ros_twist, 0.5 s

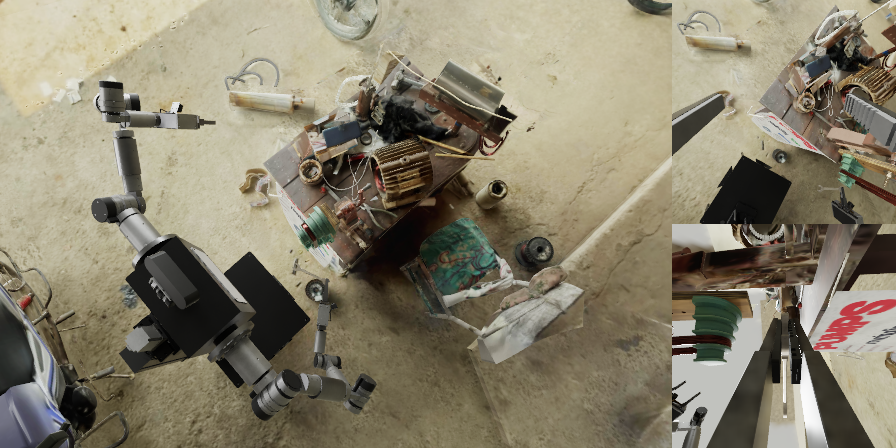R 335 -203 87, 76 65 -5, -7 0 -100, 5. L 362 415 558, 57 0 -82, 51 -79 35, 92. Camera 260 -331 1746, 16 17 -97, 73 -68 0

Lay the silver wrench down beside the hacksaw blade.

right_twist: {linear: {x: -0.104, y: -0.002, z: 0.057}, angular: {x: -0.03, y: -0.14, z: -0.25}}
right_gripper: {position: 0.000}
left_twist: {linear: {x: 0.000, y: 0.000, z: 0.000}, angular: {x: 0.00, y: 0.00, z: 0.00}}
left_gripper: {position: 0.092}
